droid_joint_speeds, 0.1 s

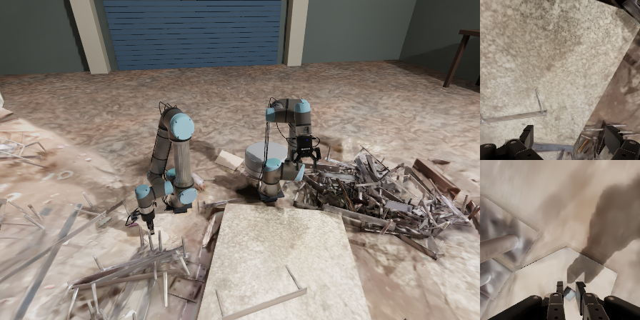R joints 23 -93 161 -158 -90 -169, 208 -463 32, -1 0 -100, -98 -20 1, 19. L joints 71 -127 113 -104 -81 -15, 377 360 486, 48 0 -88, 2 100 1, 88. Camera 1375 -144 1206, -84 15 -53, 17 98 0

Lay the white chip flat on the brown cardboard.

[-0.01, -0.02, -0.01, 0.04, 0.00, -0.01, 1.00, 0.00, 0.00, 0.00, 0.00, 0.00, 0.00, 0.00]
